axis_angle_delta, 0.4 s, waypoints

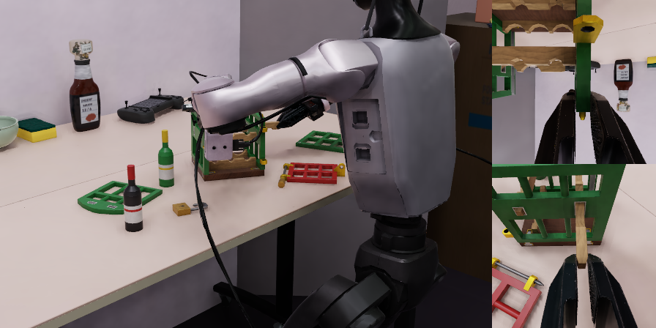R 325 -101 81, 44 75 -49, 86 -51 -1, 8. L 344 101 118, 76 -43 -49, 50 87 1, 10. Camera -585 954 466, 66 -68 -32, -72 -69 0

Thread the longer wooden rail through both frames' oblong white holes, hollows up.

right position: 0.4 0.8 0.1; rotation: -0.53 0.67 0.53 0.5; gripper: 0.0
left position: -1.1 0.4 -2.3; rotation: 0.39 0.92 -0.08 4.9; gripper: 0.0
